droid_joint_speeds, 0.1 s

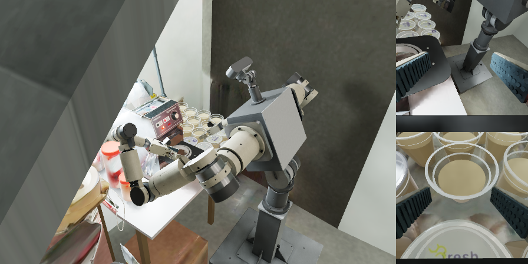R joints 150 -107 26 89 -21 -98 -119, 446 -164 72, 72 -1 -69, -2 -100 0, 76. L joints -163 -73 104 -106 -108 119 31, 273 266 276, -47 -68 -56, -87 45 19, 76. Camera -393 1072 1117, 48 -67 -56, -81 -58 0

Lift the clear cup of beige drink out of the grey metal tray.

[0.01, 0.02, 0.00, -0.07, 0.01, 0.08, 0.03, 0.00, 0.00, 0.00, 0.00, 0.00, 0.00, 0.00, 0.00, 0.00]
